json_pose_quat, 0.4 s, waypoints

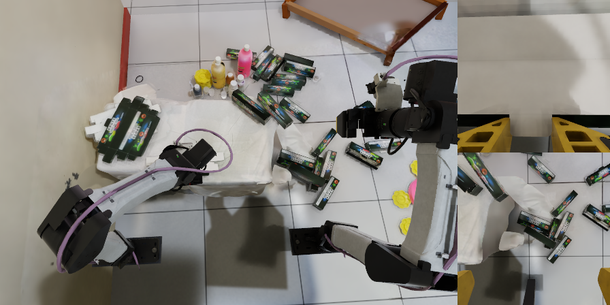R 272 -349 285, 42 2 -91, 1 -100 -2, 94. L 227 122 24, 19 11 -98, 5 -99 -11, 29. Camera 33 -8 846, 31 -2 -95, -5 -100 0
{"right": {"position": [0.272, -0.349, 0.285], "rotation": [0.009, -0.976, -0.003, -0.216], "gripper": 0.094}, "left": {"position": [0.227, 0.122, 0.024], "rotation": [0.055, -0.994, -0.020, -0.097], "gripper": 0.029}}

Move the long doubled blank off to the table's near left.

{"left": {"position": [0.229, 0.191, 0.027], "rotation": [0.017, -0.995, 0.002, -0.103], "gripper": 0.027}}
